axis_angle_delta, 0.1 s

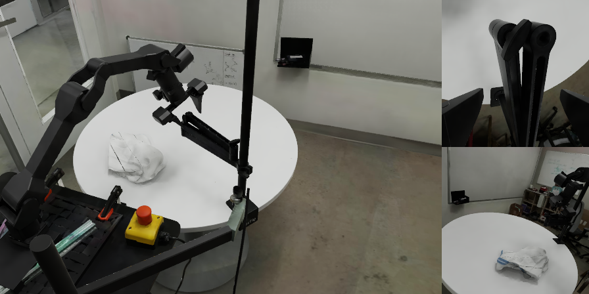R 499 -222 264, 19 -34 -92, 81 -47 34, 71. Camera -356 -614 937, 72 24 -65, 33 -95 1

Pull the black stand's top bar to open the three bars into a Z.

position: 0.4 -0.5 -1.3; rotation: 0.55 0.83 0.07 0.2; gripper: 7.2
